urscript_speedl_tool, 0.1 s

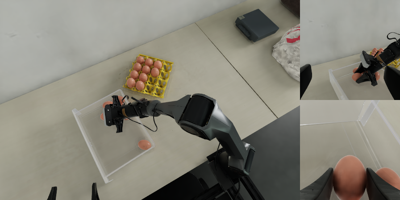R -208 723 222, -78 62 5, -14 -25 96, 42. L -216 508 -57, -8 2 100, 99 11 8, 99. Camera 755, -1 92 39, 100 1 0

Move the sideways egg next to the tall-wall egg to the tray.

speedl(in_tool([0.049, 0.018, -0.042, -0.06, 0.08, -0.04]), a=5) # right
rq_move(162) # right
speedl(in_tool([0.000, 0.000, 0.000, 0.00, 0.00, 0.00]), a=5) # left
rq_move(0) # left
